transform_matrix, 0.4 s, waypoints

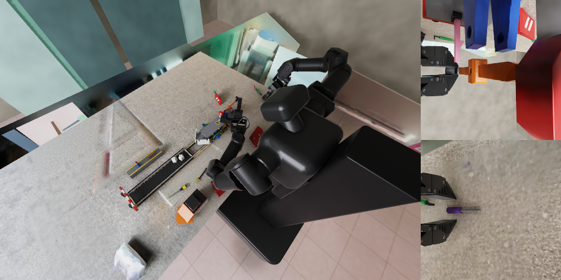R 360 -554 21, 28 -4 -96, 12 99 0, 38. L 421 -270 153, 56 -83 0, 0 0 100, 12. Camera -38 468 996, 38 -36 -85, -70 -71 -1
right matrix: -0.951 0.123 0.283 0.360 0.117 0.992 -0.037 -0.554 -0.285 -0.002 -0.958 0.021; gripper: 0.038
left matrix: 0.827 -0.005 0.562 0.421 0.562 -0.001 -0.827 -0.270 0.005 1.000 0.002 0.153; gripper: 0.012

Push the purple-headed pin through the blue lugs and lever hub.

right matrix: -0.951 0.124 0.283 0.361 0.118 0.992 -0.036 -0.554 -0.285 -0.001 -0.959 0.019; gripper: 0.033
left matrix: 0.827 -0.006 0.561 0.421 0.561 -0.002 -0.827 -0.271 0.006 1.000 0.002 0.153; gripper: 0.000
